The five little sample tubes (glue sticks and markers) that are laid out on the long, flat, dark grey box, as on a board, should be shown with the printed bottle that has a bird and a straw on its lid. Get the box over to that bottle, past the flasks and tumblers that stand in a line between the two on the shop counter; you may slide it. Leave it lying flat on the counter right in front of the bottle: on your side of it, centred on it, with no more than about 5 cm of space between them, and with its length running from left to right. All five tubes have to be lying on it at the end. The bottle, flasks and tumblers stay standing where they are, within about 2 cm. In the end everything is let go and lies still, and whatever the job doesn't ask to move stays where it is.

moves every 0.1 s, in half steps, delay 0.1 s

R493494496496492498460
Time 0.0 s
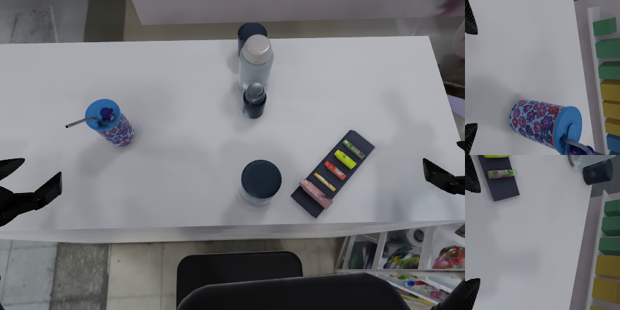C572 R611659312465560572591503542095e586648206 L392662303528559576594497467095e419645189

R484488492493486496460
R475478487490476493460
R468472483487468491460e597454483
R466468482486464488473e610440483
R471472478483464484483
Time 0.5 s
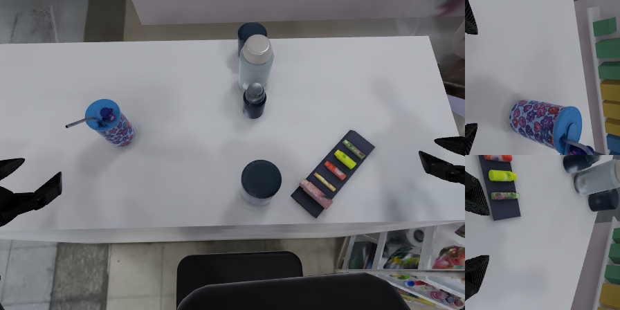C572 R604653309453567558579503561040e599642206 L392662303528559576594497467095e419645189

R466470480485464485492
R466468482488464485500
R465468484490464485500e579430512
R467468485490462485500e578420514
R474472482490464481500
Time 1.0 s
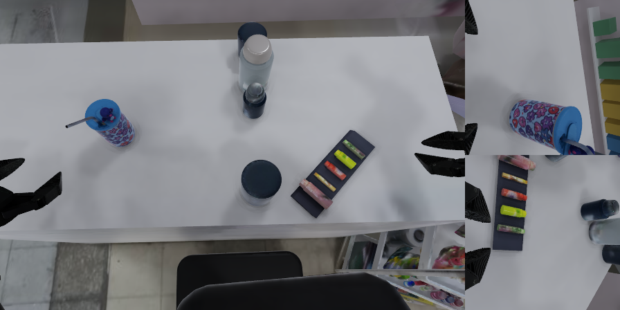C572 R594646304446577534556503582033e618628209 L392662303528559576594497467095e419645189

R469472482491464482500
R466472482493464483500e550428526
R467472485495464484500e550418526
R478480486495472484500
R483488489496478486500
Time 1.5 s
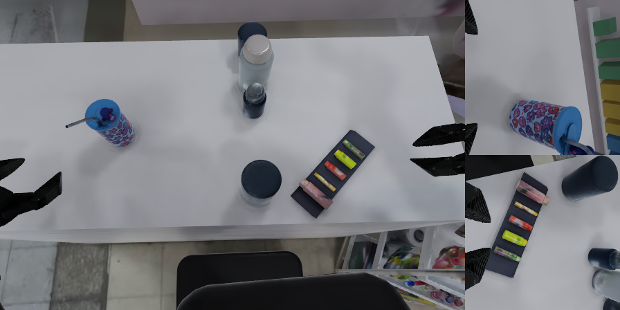C572 R587640300450585515533503595033e629612214 L392662303528559576594497467095e419645189

R481492490497480489500
R478492491498480490500e523442512
R479496489500480491500e523438508
R484502487499482488500
R481506485497482489500
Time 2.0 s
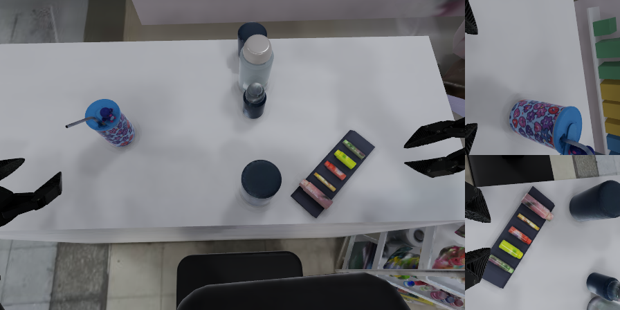C572 R581638297456590505515502599033e634600219 L392662303528559576594497467095e419645189

R479506489498482490500
R480506492500484491500
R479506489500484491500e510456512
R481508490500484491500e510452512
R483512489500484491500
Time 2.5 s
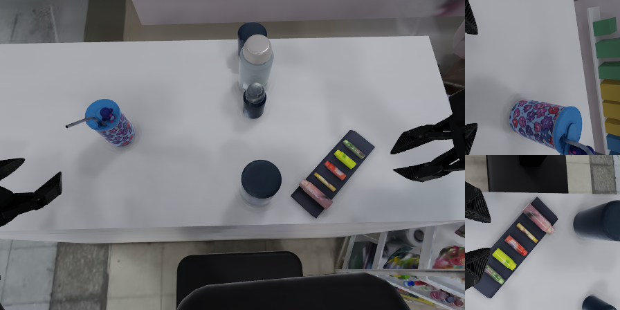C572 R576639295462593499500501600033e636592222 L392662303528559576594497467095e419645189

R481514488499486493500
R481512488499486493500
R482510491500486491500
R482512491502486492500
R482512491502484492500
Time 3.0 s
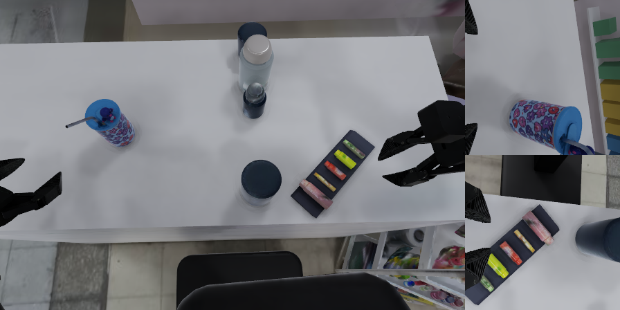C572 R571643293468595495489501599033e637582226 L392662303528559576594497467095e419645189

R481514490501486494500
R485514490499486493500
R485514490499486493500
R487516491502488492500
R486518488502488492500
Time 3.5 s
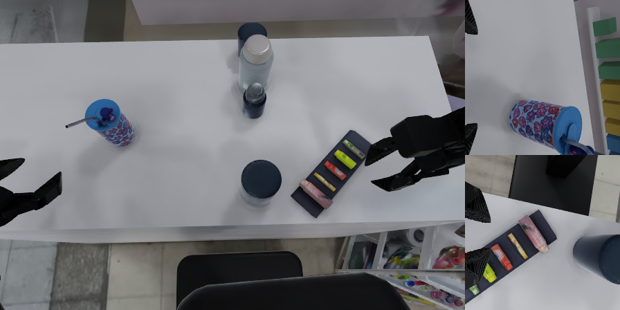C572 R566646291474596494477500597033e636572231 L392662303528559576594497467095e419645189

R484518487499486493500
R486516488499486493500
R487518491501488494500
R485518490501488494500
R484518487501488494500
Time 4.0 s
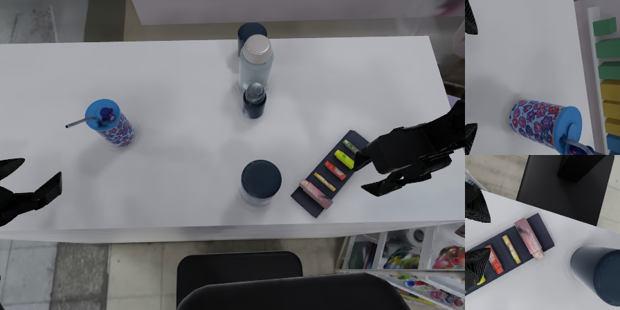C572 R562650289479597492467500595033e633562237 L392662303528559576594497467095e419645189

R484518487501488494500
R484520487501488494500
R491512491500492496500
R497506494
hold
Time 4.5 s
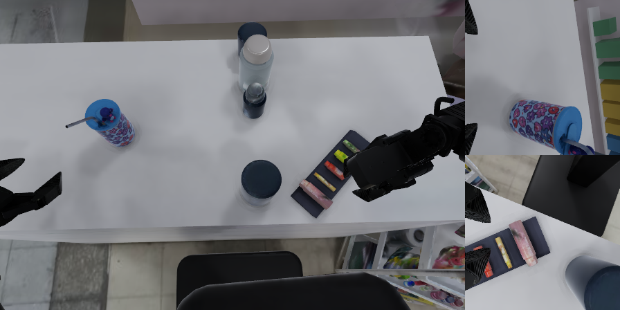C572 R559653287483598492461501592033e630557241 L392662303528559576594497467095e419645189

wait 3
R502500501e501500498
R509500500e504502493
R518502500501504498500e507506486
R524502501501506498500e510510481
R528502499501506498500e513512475
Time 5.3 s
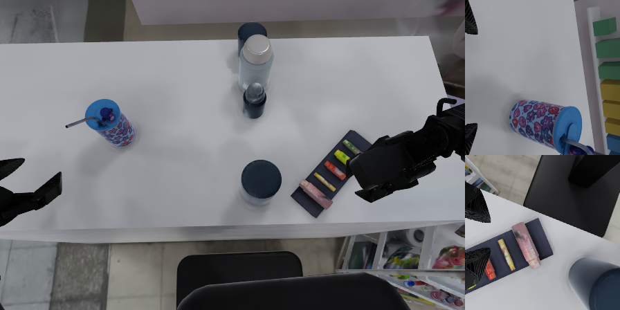C572 R562654287484598492462501593033e631558239 L392662303528559576594497467095e419645189

R530502498501508498500e513518471
R530504498501508498500e515524467
R527506496503508499500e515530467
R520508492502508501500e515536467
R511508492501506503500e514542469
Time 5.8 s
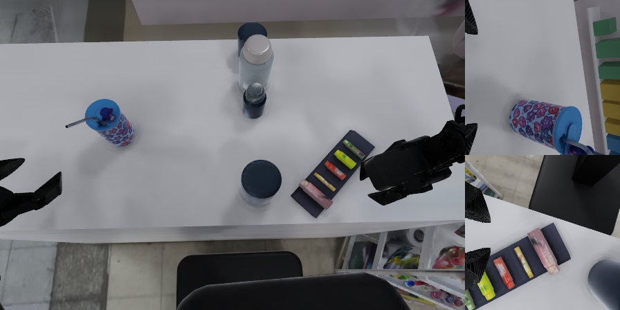C572 R570656285486599494468501595033e635565233 L392662303528559576594497467095e419645189

R502510492e513548475
R491512491502502505500e509552482
R480514492501498507500e507556488
R470510498503494506500e503558499
R459508497503492506500e499558511
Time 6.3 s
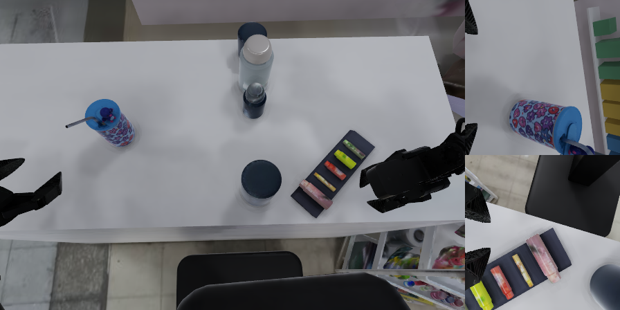C572 R569659283483598493469501595033e637575229 L392662303528559576594497467095e419645189

R451506495502488505500e494558520
R445508494501484503500e490558531
R439506495503482504500e486550540
R440496502506478501500e483538545
R445496501505478498500e481530549
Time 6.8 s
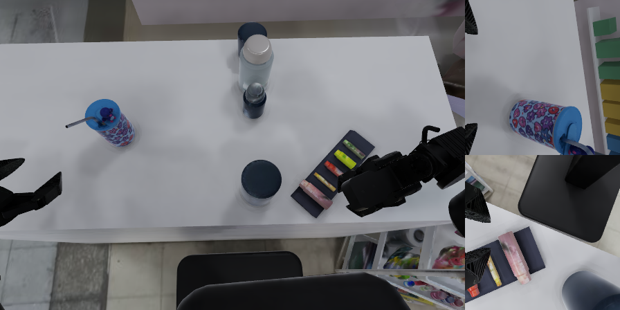C572 R558662281482598492458499591033e635588234 L392662303528559576594497467095e419645189

R446496499506476497500e478522554
R453494500507476495500e478514554
R460492499508476493500e478506551
R469492499509476491500e478498550
R476492499507478490500e478492547
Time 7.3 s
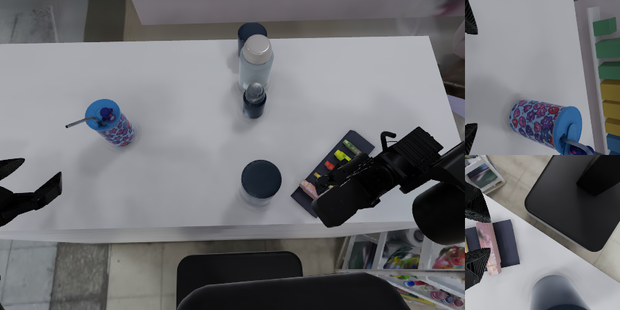C572 R547662280489599494440498580032e629592248 L392662303528559576594497467095e419645189

R483494502508480489500e479488545
R488494505508482489500e480486539
R492494503507486490500e483486532
R495494502506490492500e487486525
R497494501504492493500e491490518
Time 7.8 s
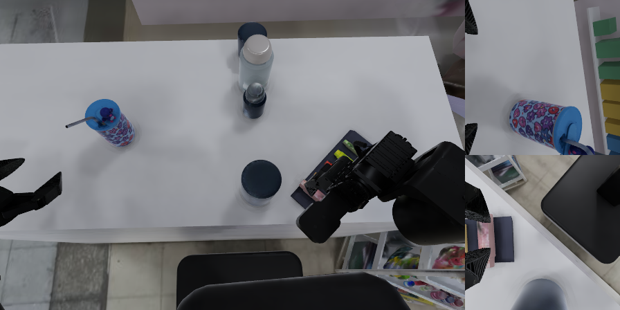C572 R545661280498600499430500571032e625590256 L392662303528559576594497467095e419645189

R499496502502494496500e494494511
Re498496504
hold
hold
hold
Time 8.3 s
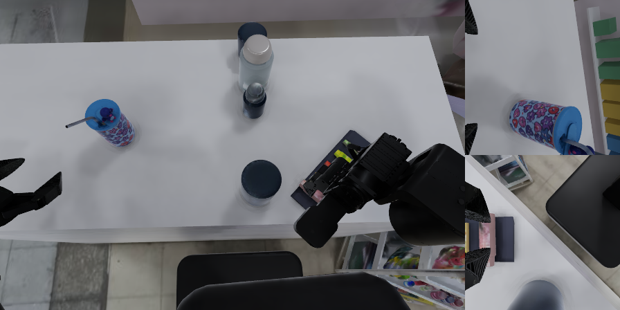C572 R544661280500600500428500569032e624589258 L392662303528559576594497467095e419645189

hold
R500508500
R500516500
R498520499
R499520497
R499522497
R499522497
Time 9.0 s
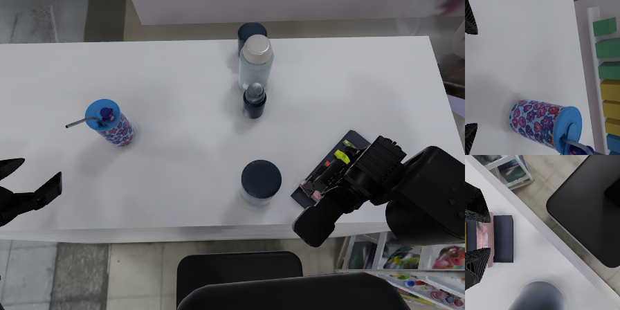C572 R545665281500600500428500570032e624590258 L392662303528559576594497467095e419645189

R499522497
R497522496
R499522497
R499522497e497500505
R499520497e497500505
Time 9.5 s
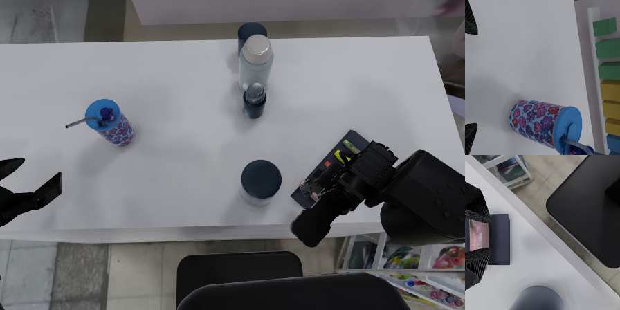C572 R545670280500600500428500570032e623592258 L392662303528559576594497467095e419645189

R498518499
R497512501
R499512497
R498514499
R499514497
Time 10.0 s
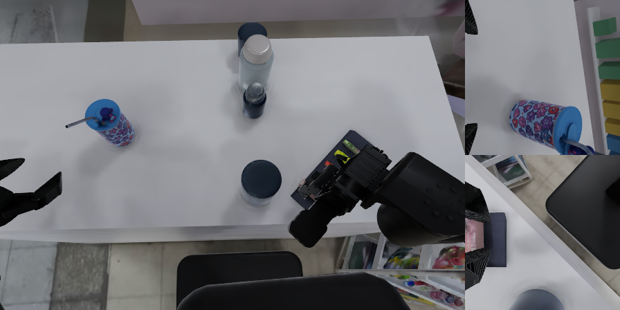C572 R545674281500600500428500570032e623592258 L392662303528559576594497467095e419645189

R499512497
R498512499
R498512499
R499510497
R499510497
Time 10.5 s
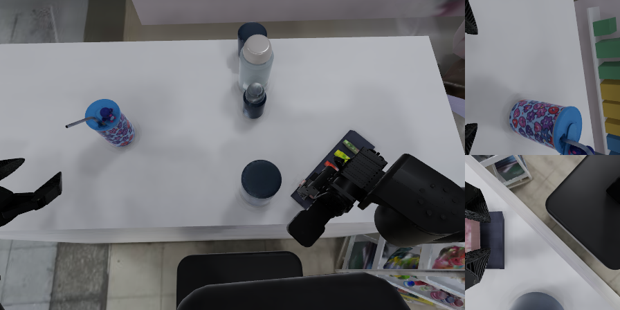C572 R545676280500600500428500570032e623593258 L392662303528559576594497467095e419645189

R498510499
R498512499
R496510498
R497508496
R498508499
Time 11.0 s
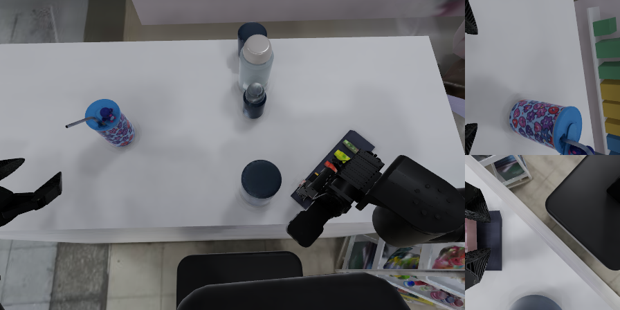C572 R545678280500600500428500570032e622594258 L392662303528559576594497467095e419645189

R498510499
R498508499
R499508497
R499508497
R499508497
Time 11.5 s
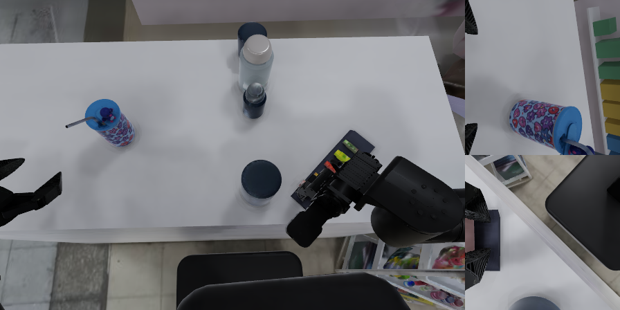C572 R545680281500600500428500570032e622594258 L392662303528559576594497467095e419645189

R499506497
R499504497
hold
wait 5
R497504501 L503500499500502500460
R498504504 L505500498499502502460
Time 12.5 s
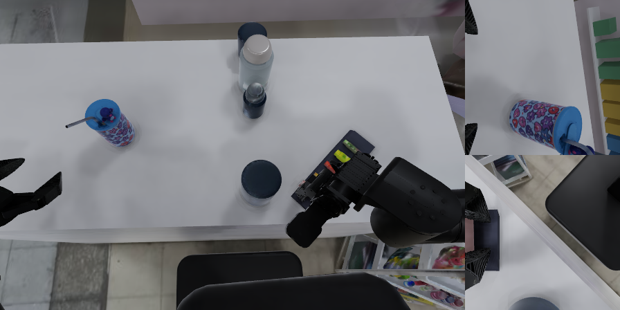C572 R544680281500600500428500570032e622595259 L392662303528559576594497467092e418644189

R497504510500504500500 L514502494497506501460
R496502516500506500500 L523502494496510503460
R493502521500508500500 L526502493495510502471
R493502526500510500500 L526500493496512503481
R495502527500510500500 L526502493496512503491
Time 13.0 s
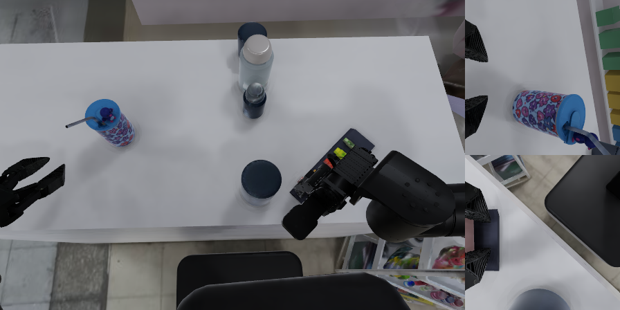C572 R543680284500600499431500573033e620595261 L397662302533561572592497461035e417643188

R495502527500510500500 L527502492496510503500
R495502527500510500500 L527502492495510502500
R493502526500510500500 L527502492494510503500e481486492
R493502526499510502500 L526502493495512504500
R493504526499510502500 L526502493496512503500
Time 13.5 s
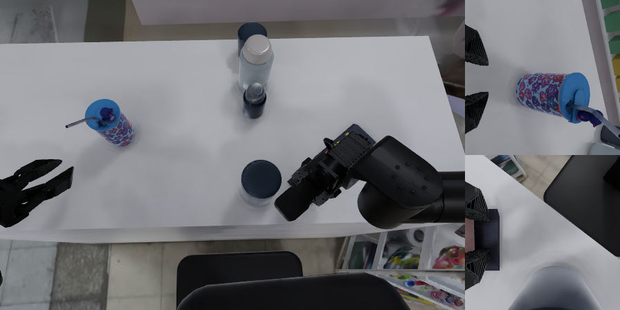C572 R542680289500600499437501578033e618596263 L402662300537564567589498454033e414641187

R493502526502510501500 L526502493495510502500
R493502526502510501500 L526502493495510502500
R491504525500510500500 L527502492496512503500
R491502527500510500500 L527502492496512503500
R491502525500510500500 L526502493496510503500
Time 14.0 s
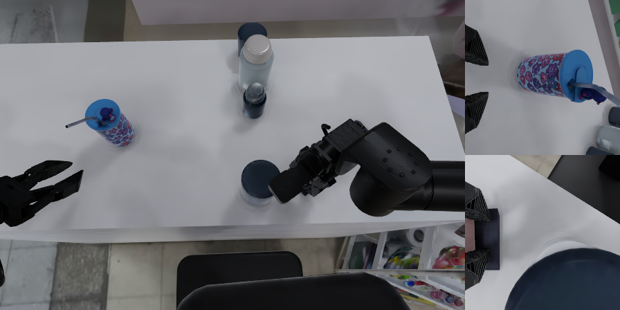C572 R540680296499600499444500583033e615597266 L409663298542568561584497445033e410639186

R492502523499510502500 L526502493496510503500
R491504522499510502500 L526502493496510503500
R490504524500510500500 L526502493496510503500
R490502524500510500500 L526502493496510503500
R490502524500510500500 L526504493496510503500
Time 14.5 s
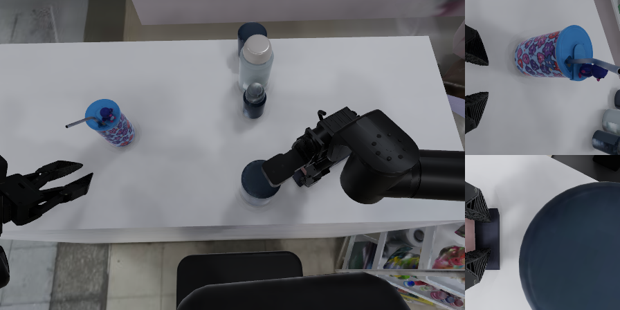C572 R538680302498600499451500587033e611599269 L415663297545570555579498439033e408637186

R490502524500512500500 L528502494496510503500
R489504521499512502500 L528502494496510503500
R487504520499510502500 L527502496496510503500
R485502519500510500500 L526504493496510503500
R485502519500510500500 L525502495498510504500
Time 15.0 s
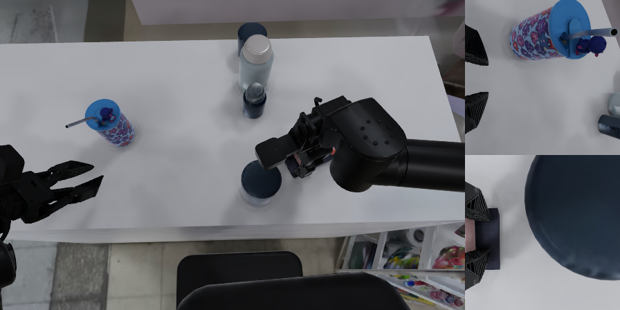C572 R535680307498600499460500592033e607600272 L421664296547573550574498433033e405636187

R484502518499508502500 L527502496499510502500
R483502520499508502500 L527502496499510502500
R483504520500510500500 L527502496498510504500
R480504517500510500500 L527500496498510504500
R479502514499508502500 L529500497496510503500
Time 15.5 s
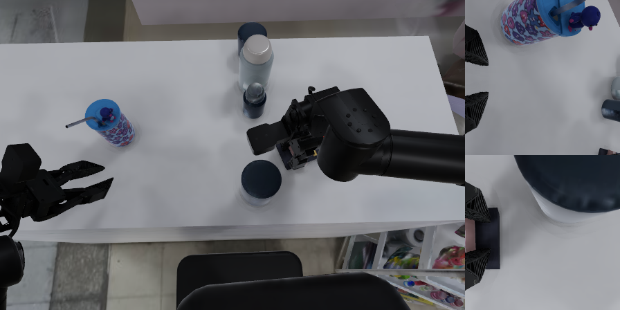C572 R532680313497600499468500595033e602602275 L427664295549575545569498427033e403634188

R480504512499508502500 L528500499498510504500
R477504513499508502500 L528500499498510504500
R476504512499508502500 L525502500499508502500
R475504509500506500500 L524500501499508502500
R476504508500506500500 L525500500498510504500
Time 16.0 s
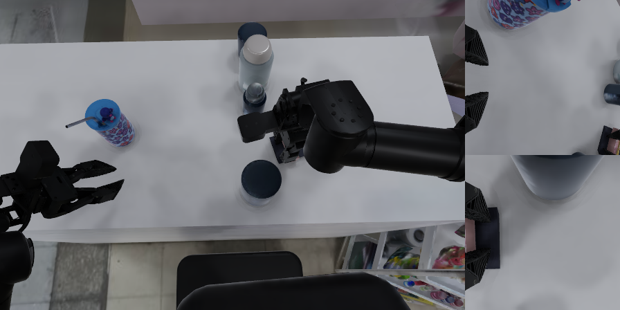C572 R527680316496600499475500597033e596603278 L433665295551576540563498423033e400633191

R474502507499504502500 L527500501498510504500
R474502507499504502500 L526500502498508504500
R474504507499506502500 L526500502500508504500
R472504506 L526500502500508504500
R471504503499504502500 L526500502499508502500
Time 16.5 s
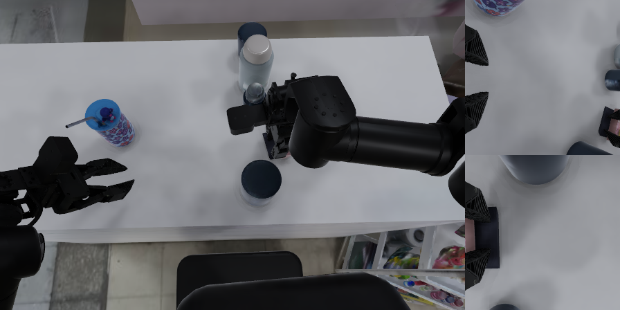C572 R522680319495600500480499598033e590604280 L439665295551579535558499418033e397631195

R472502501 L525500504499508502500
R470504500498504499500 L525500504498508504500
R470504500 L528500503498508504500
R471502499499502502500 L527498505500510504500
R472502497 L527500505500508504500
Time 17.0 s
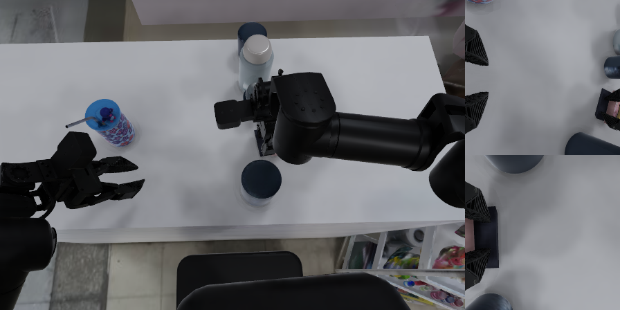C572 R516680321495600500484499599033e584605282 L445666295551581530552499415033e395630201

R471504499497502501500 L524500506499508502500
R477504497 L527498505499508502500
R484502496 L524500506498508504500
R492494494 L524500506498508504500
R492486494 L525500509500508504500
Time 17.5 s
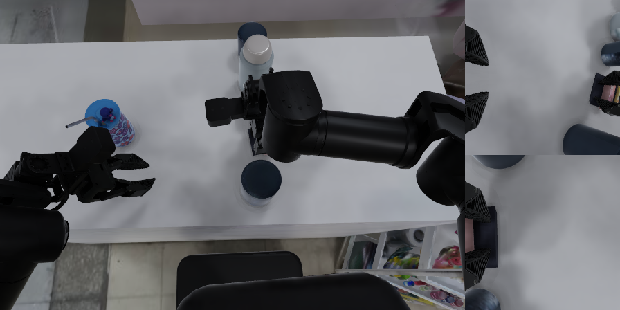C572 R512680321495600500485500599033e580605284 L451666296551582525546499411033e393629208

R495478493 L520500508
R495470497 L517500507499504502500
R496466500 L515500506499504502500
R497478501 L509500505
R500478500 L507500504
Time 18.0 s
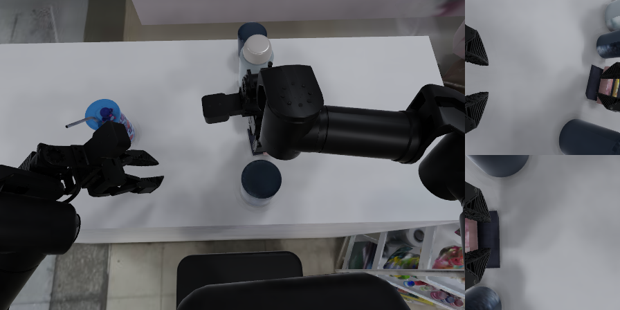C572 R511675321495600499485500599033e580602285 L455666298550583523543499410033e392628214

R501474498 L507502504499502502500
R500466500 L509502505
R499466502 L508502506501504503500
R499474502 L506500505
R505474503 L507500504
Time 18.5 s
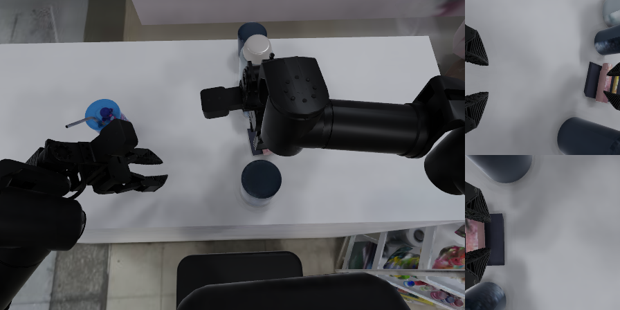C572 R511669321495600499485500599033e581598286 L457666298550584522541499409033e392628217

R511472501501502503500 L506500505
R512468504 L509500505499502502500
R512468502 L509500505
R511468501 L507502504499502502500
R508476502 L504502505
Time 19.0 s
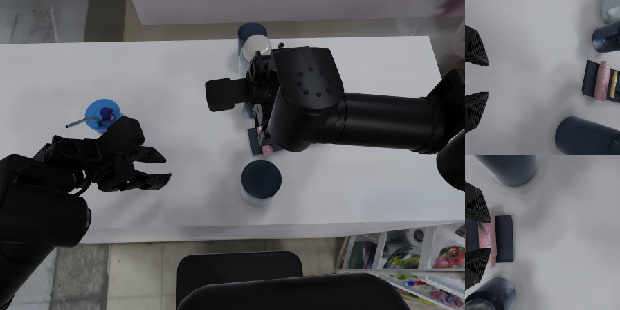C572 R514662321494600499485500599033e584595286 L459666299550584521540499408033e392628220

R512478502500500504500 L504502505
R517476502 L504500505500502500500
R520474504 L507500504
R517474502 L507500504500502500500
R519472503500500504500 L508502502499502502500
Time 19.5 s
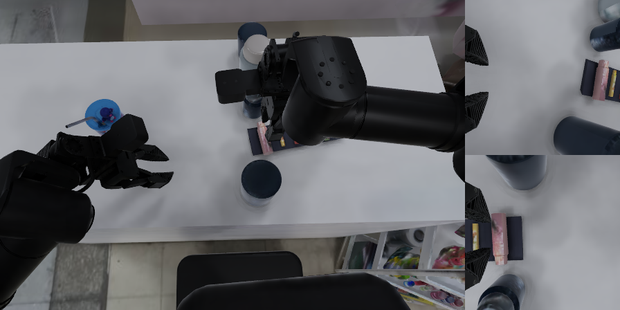C572 R518657321492600499486500599033e588592285 L460666300550584520539499408033e393628222

R519472503e528472494 L507502504
R514482503e520474497 L505500503
R514480507 L503500504500502500500
R519480503501498503500 L505502503
R523478503 L507502504
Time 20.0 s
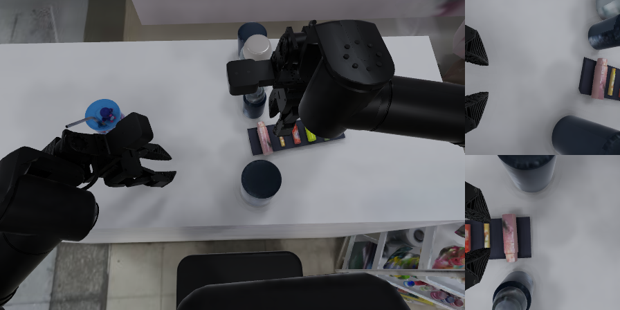C572 R521653322490600499485500599033e593588284 L462666301549585519538500407033e393628224

R523476503500500504500 L508500502499502502500
R521476502 L507500504
R523476503 L507500504
R520478501499500502500e521476491 L504502505500502500500
R519478503500500504540e523476490 L504502505
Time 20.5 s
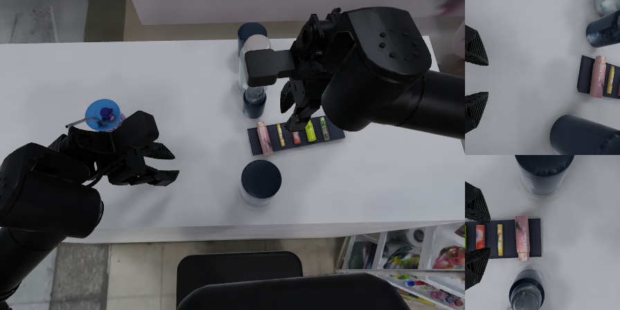C572 R527648322488599497485501599033e599586281 L463666301549585519536500407033e393627226

R523476508501500503540 L505502503499502502500
R526476507501500503540 L508500502
R523476503501500503536 L507500504e509506509
R523476503500500504524 L507500504500502500500
R523478503500500504515 L508502502
